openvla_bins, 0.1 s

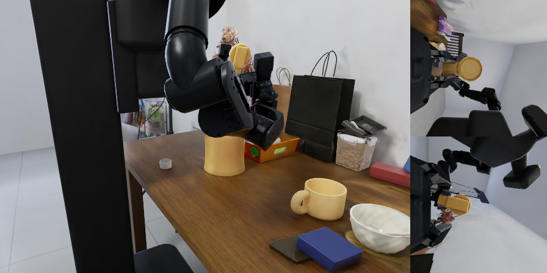R 133 -234 925, -20 -71 67, 98 -17 10, 93. L 110 -235 997, 24 8 -97, -97 -4 -25, 33. Camera 429, 0 -96 -29

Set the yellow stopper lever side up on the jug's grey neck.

125 116 135 128 128 128 220 128 128 128 128 128 128 0
